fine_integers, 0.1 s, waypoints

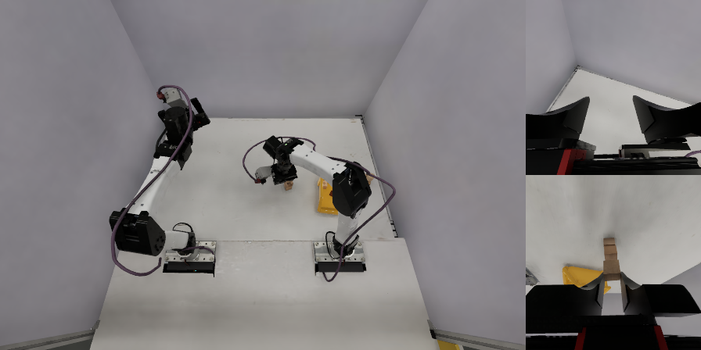R 303 -112 115, 9 0 -100, 94 32 9, 30. L 439 287 341, 96 19 -19, 23 -94 24, 92. Camera -170 12 967, 49 0 -87, 0 -100 0
30276,-11186,11451,17858,24903,811,3035,43899,28707,34083,23442,5170,19727,9240

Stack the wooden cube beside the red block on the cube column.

30558,-11366,10705,17496,24985,423,1862,43898,28715,34134,23426,5173,19742,9240
